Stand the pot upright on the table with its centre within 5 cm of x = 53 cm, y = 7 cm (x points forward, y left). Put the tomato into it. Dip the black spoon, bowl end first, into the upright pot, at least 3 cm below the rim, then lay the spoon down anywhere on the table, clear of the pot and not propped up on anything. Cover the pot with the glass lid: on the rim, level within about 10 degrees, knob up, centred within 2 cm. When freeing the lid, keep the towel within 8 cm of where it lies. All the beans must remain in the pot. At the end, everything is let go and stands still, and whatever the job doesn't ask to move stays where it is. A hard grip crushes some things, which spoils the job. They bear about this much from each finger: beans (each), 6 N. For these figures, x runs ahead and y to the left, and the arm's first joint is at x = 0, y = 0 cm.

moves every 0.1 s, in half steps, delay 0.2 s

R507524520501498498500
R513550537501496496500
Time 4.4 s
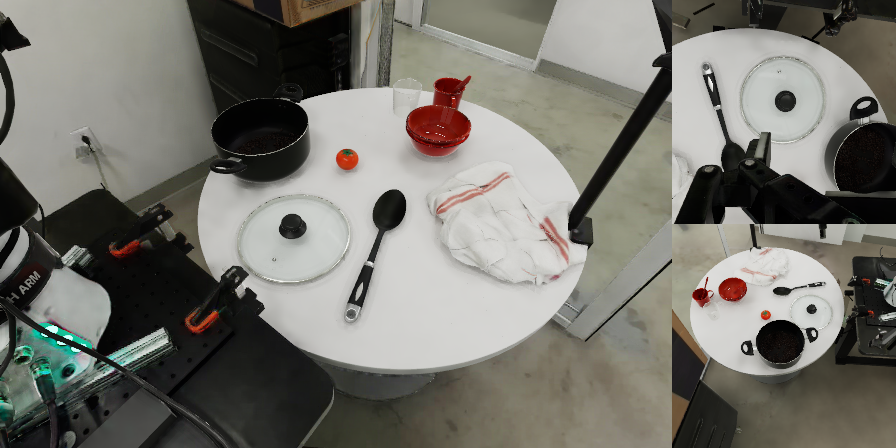C548 R480539378475597495420482558089e410445307

R524592570503492493500
R529624595504488491500
R531644611504486491500
R533652618503486493500
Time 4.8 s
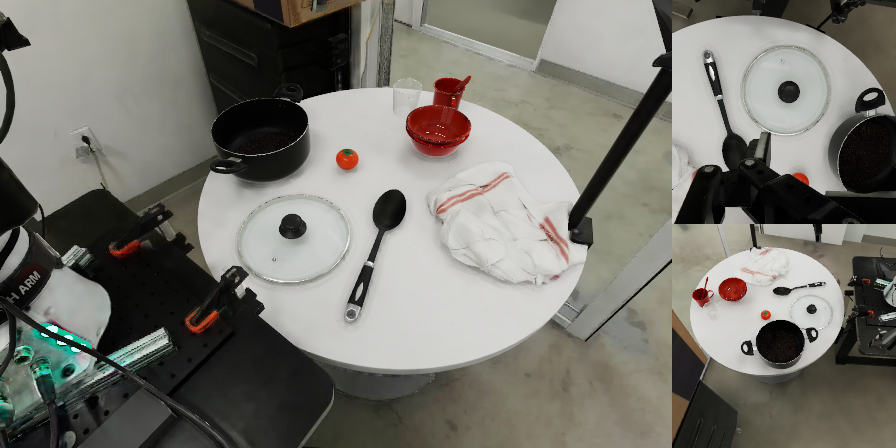C548 R483548385479598496418485556089e414446313

R536652620503486493500
R542646622504486491500
R547642626504486491500
R548642629506486491500
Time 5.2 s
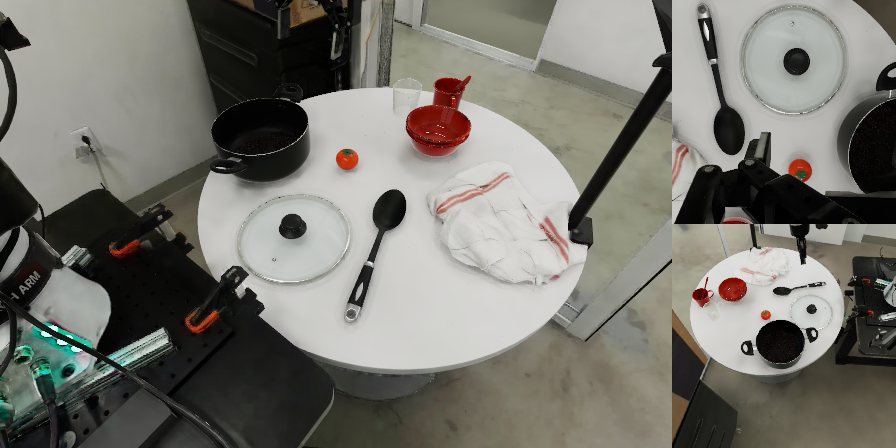C548 R486569398485599496415489551089e422449326

R550644630506486491500
R552646630506486491500
R552648630506484490500
R552652630504484489500
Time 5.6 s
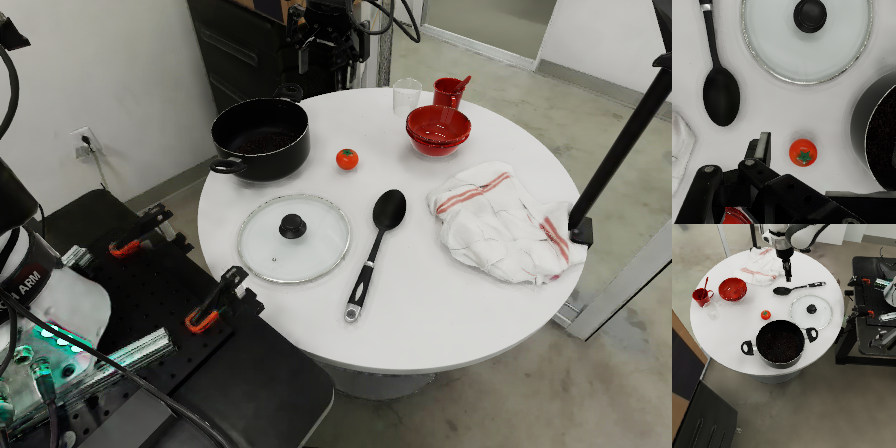C548 R491590414491600497411493545089e432459343

R548658622504484489500
R546666613504484489500
R543676592501488492500
R539684576500492494500
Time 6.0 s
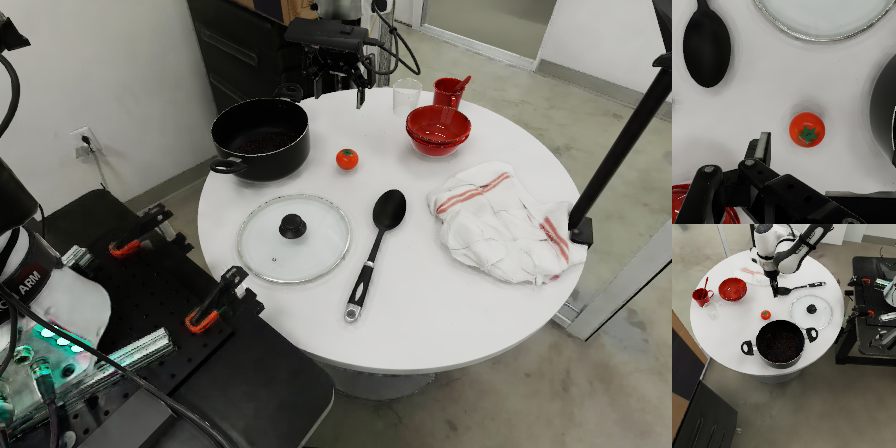C548 R496611430496600500408497539089e440474358

R534662556500494496500
R529640542
R523588533
R519544527
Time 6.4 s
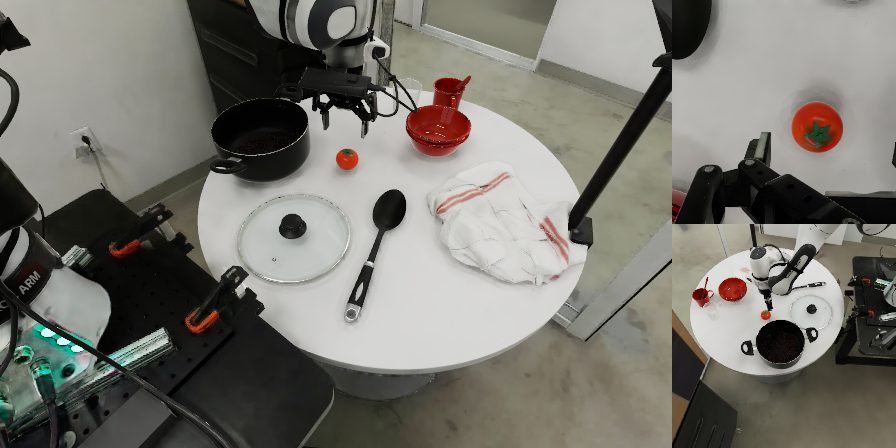C548 R499636438499600500407499536089e445493369

R516512524
R513496520
R511494515
R507498509
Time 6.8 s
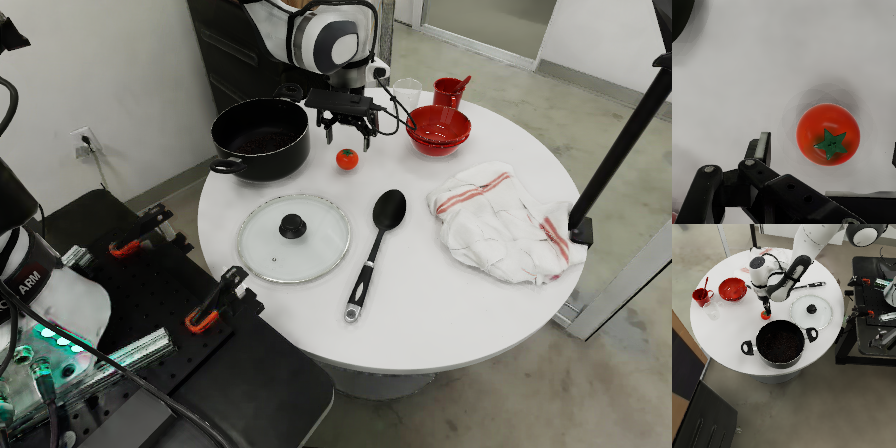C548 R500645440500600500406500535089e447502372

R504500506
R502504501
R500504500
hold
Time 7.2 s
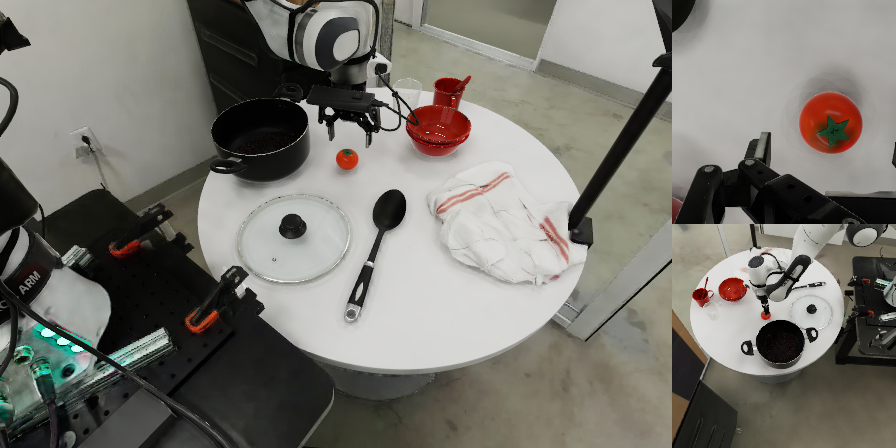C548 R501644442501600501406500534089e447503372

hold
hold
hold
hold
